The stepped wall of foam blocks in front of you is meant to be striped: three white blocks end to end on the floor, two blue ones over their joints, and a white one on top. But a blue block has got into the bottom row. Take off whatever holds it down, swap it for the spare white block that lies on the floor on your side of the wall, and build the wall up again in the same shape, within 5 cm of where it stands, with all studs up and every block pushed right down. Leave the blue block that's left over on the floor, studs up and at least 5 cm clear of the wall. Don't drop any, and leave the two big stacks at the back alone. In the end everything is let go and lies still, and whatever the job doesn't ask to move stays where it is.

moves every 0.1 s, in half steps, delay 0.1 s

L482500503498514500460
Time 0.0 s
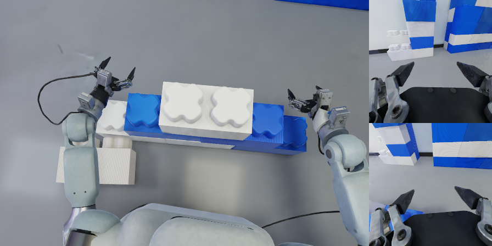C578 R601738335489554583599502512102e627697183 L441740362539524589592498460102e418733205

L464498506498526500460
L418508495489538510460
L401524473480552517460
L384530460474548526460
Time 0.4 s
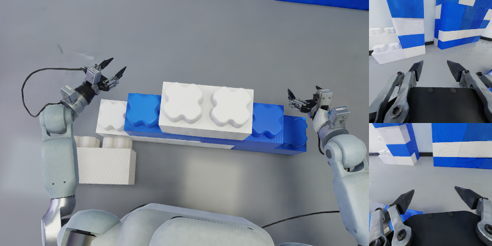C578 R601738335489554583599502512102e627697183 L432741358563532570575499434047e400723215

L394542448469544533460
L416546441468544540468
L420544442468540544483
L430540440473538547500e433382549
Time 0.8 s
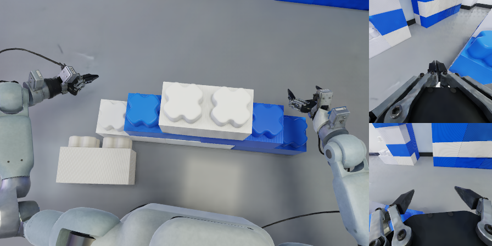C578 R601738335489554583599502512102e627697183 L415749347569560542553499415002e379703226

L434538440478538550500e444384543
L439540435480540552500
L445538438482540552500
L454532442488542551500e481430521
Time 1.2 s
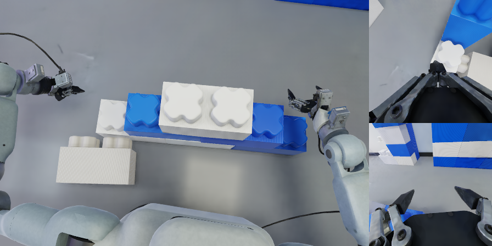C578 R601738335489554583599502512102e627697183 L401757334548587513527499404000e369683234

L459528446494546550500e482430511
L460532440498548549500
L472532442501550544500
L481530442503554542500
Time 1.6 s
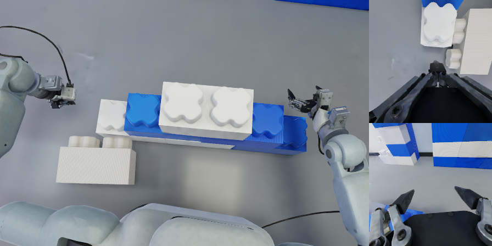C578 R601738335489554583599502512102e627697183 L390764323515599500494501400000e366670236

L489530443506556538500
L501528445509560531500e491410491
L509526444508562527500
L522524448507564519500
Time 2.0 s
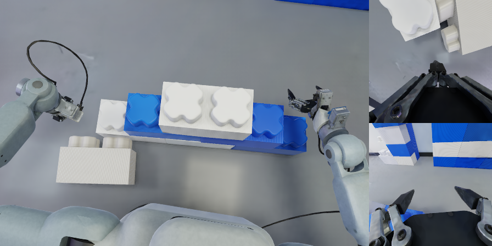C578 R601738335489554583599502512102e627697183 L387769314486599510449501414000e364653234

L533522452506566513500
L540522457503566508500
L546520460498566502500
L545520464498566500500e511456517
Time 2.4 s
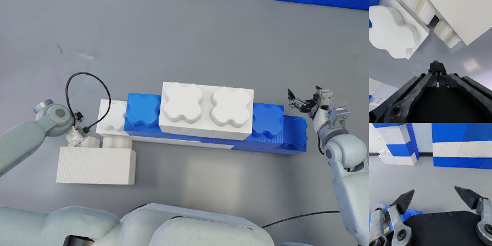C578 R601738335489554583599502512102e627697183 L393773308486597521417500444000e365642234

L541520467498566500500e511462518
L535526464496562501500
L527530465498556500500
L509528468498540500500
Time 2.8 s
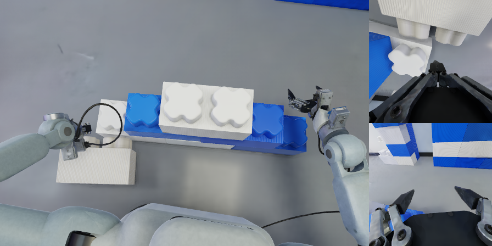C578 R601738335489554583599502512102e627697183 L401777303497597525401500489000e366636237

L500524472496526501500
L494512487498512500500
L497504492
L496500499
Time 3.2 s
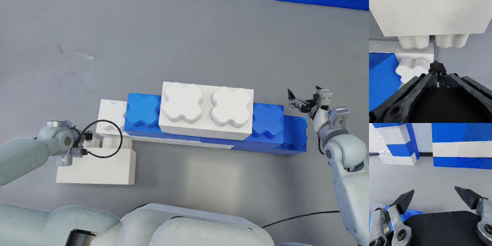C578 R601738335489554583599502512102e627697183 L402780299502597524400500505000e366635237

hold
hold
L501524496
L505548495
L509564492498496500500
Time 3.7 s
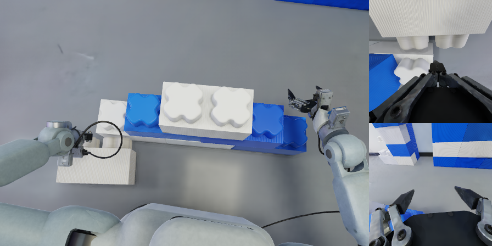C578 R601738335489554583599502512102e627697183 L402784298501597524400500506000e366639237

L508566497
L506556501
L500544502
L497536507
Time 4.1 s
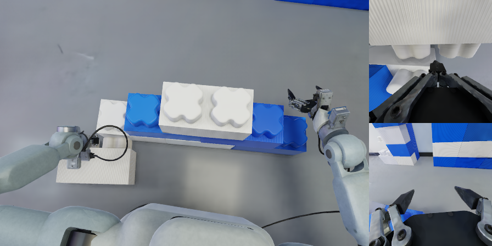C578 R601738335489554583599502512102e627697183 L404796297501597523400500504000e364655234

L499536504
L499532506
L499528504
L496528503
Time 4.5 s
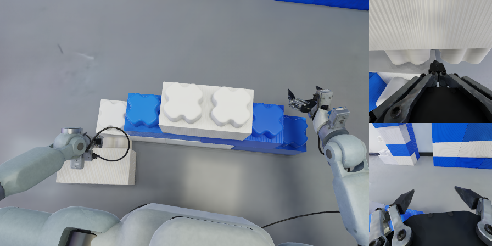C578 R601738335489554583599502512102e627697183 L404803297501597523400500504000e364664231

L498530502
L500532502
L500532502
L498534500
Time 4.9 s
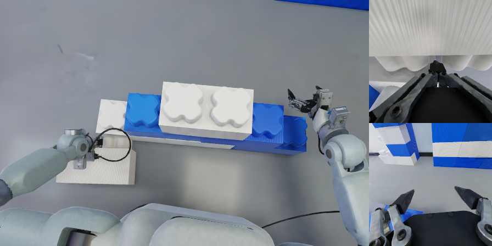C578 R601738335489554583599502512102e627697183 L403810297501597523400500504000e365671230

L498536500
L498534500
L500532502
L500518502500498500536
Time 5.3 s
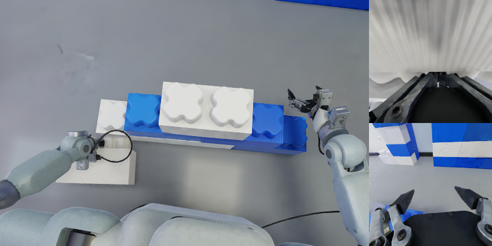C578 R601738335489554583599502512102e627697183 L403817297501597523400500504000e366677228

L500506502500498500536
L500500502502500500528
L500500502502500500527
L500500500500500500526
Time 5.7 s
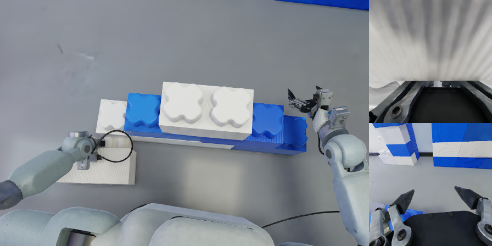C578 R601738335489554583599502512102e627697183 L403818297501597524400500503009e367679228

L500500500500500500526
L500500500500500500526
L500500500500500500526
L500500500500500500526
L500500500500500500526
L492490487500500500526
L482480475502500500526
L449476462504500501526
